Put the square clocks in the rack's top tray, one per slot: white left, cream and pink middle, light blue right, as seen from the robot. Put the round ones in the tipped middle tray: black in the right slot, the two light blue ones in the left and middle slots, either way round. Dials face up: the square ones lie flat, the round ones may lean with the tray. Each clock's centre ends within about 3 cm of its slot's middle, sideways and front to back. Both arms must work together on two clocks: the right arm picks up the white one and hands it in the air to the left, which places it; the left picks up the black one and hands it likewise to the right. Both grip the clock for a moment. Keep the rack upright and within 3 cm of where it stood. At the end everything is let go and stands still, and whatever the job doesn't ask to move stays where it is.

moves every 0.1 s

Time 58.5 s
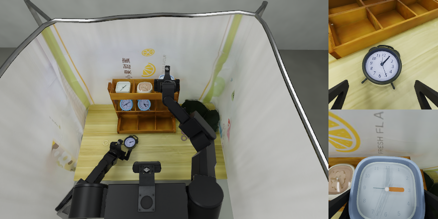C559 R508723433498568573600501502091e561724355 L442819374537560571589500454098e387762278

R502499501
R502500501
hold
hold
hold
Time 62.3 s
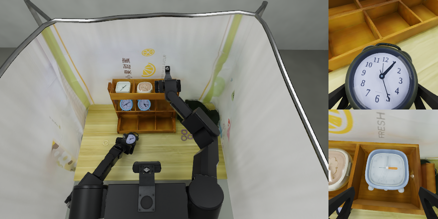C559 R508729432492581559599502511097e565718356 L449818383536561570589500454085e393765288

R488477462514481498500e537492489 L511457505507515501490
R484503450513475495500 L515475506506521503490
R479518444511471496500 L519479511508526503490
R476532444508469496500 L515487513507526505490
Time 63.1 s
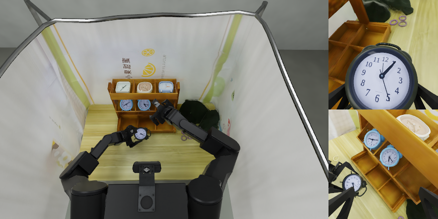C559 R492745397446562557559480578097e588728340 L467803388574555538532520407085e388751313

R487562477501472495500 L515495512505521504490
R490570487500474494500 L515497507504517503490
R493574494499476492500 L509498507502510502490
R493573497499478492500 L500504502500504502490
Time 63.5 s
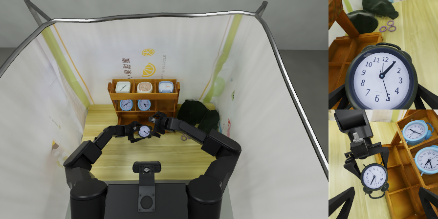C559 R486771389431565532520474595097e588729340 L473800391580555524511526404085e392745325

R488566499500478494500e472507516 L497505501
R488545501500483495500e473505515 L498503499
R493529507500491497500 L499502499
R500513506501496498500 L499502499
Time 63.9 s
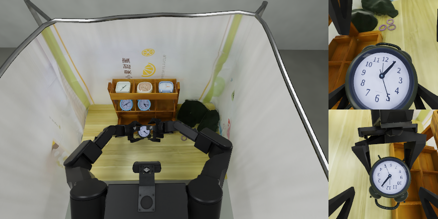C559 R482788387428567516497474597097e580731343 L472801392580556524511526404085e392745325

R502503507 L499502499
R499496504 L499502499
R499496504 L499502499
R498496504 L499502499
R498496504 L499502499
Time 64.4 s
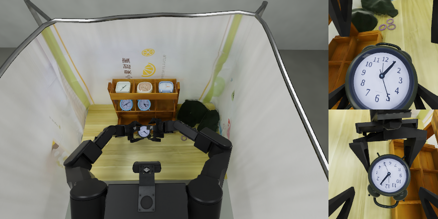C559 R482788387428568516496474596097e579731344 L472801392579556524511526404085e392745325

R498497503
R499499501
hold
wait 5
R497507502
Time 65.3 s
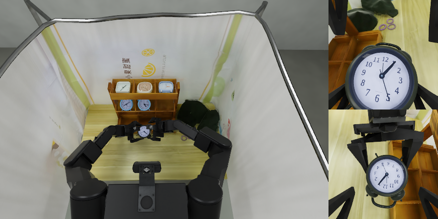C559 R482788388428568516496473596097e578731345 L472801392579556524511526404085e392745325

R494513504499500499500
R492519504
R492519505
R495519504
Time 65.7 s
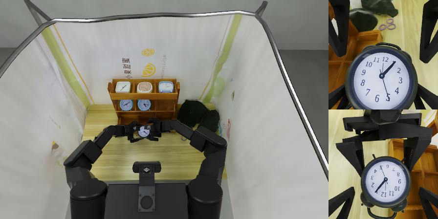C559 R478794390429568516496474596097e573732346 L472801392579556524511526404085e392745325

R496520503
R497517501
R498514500
R500510498
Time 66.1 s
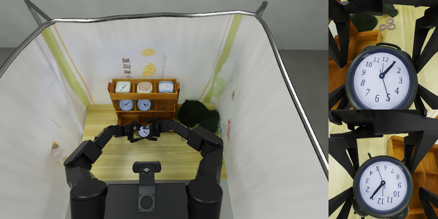C559 R476797392429569516496473596097e570733347 L472801392579556524511526404085e392745325

R501508497
R501506496
R501506496
R500506496
R500506496
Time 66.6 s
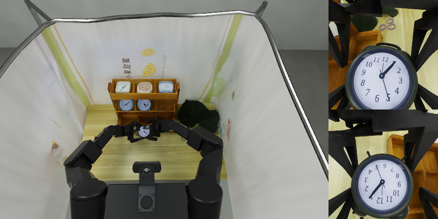C559 R476798392429569516496473596097e569733347 L472801392579556524511526404085e392745325

R500505495499500500460
R500503497500500500460
R500500499500500500460
R501500499500500500460
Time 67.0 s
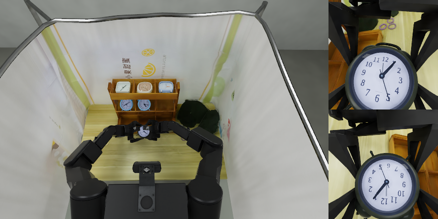C559 R476799391429569516496474596084e569734347 L472801392579556524511526404085e392745325

R500499500500500500460
hold
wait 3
L501499500500500500516
L500500500500500500516
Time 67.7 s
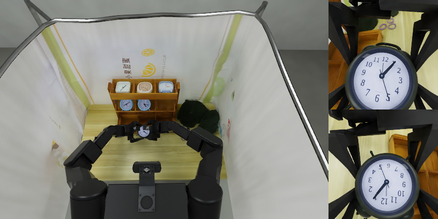C559 R476799391429569516496474596084e569734347 L472801392579556524511526404091e392745325

L500500500500500500514
hold
hold
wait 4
L495493497
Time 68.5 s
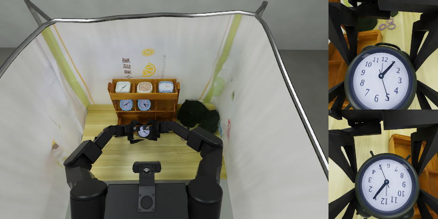C559 R476799391429569516496474596084e569734347 L472801391579556524511526404099e391744325

L490486495
L483472493
L475467490
L481473488
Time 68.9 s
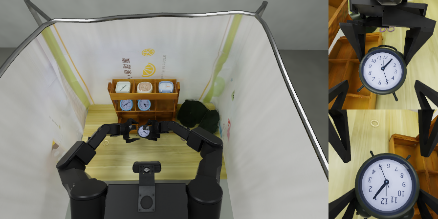C559 R476799391429569516496474596084e569734347 L466791389579557524511526404099e385742321

L491480488
R503495503502504503490 L500491490
R507490505503508506490 L502496494
R513479506505514511490 L499500498
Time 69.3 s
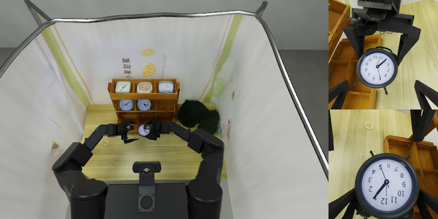C559 R477797394427564525506470595084e572736344 L465788387579556524510526404099e381740319

R519471511508520514490 L499500498
R520466511509521517490 L498500498
R517465511509521518490 L499500498
R516466513509522518490 L498500499
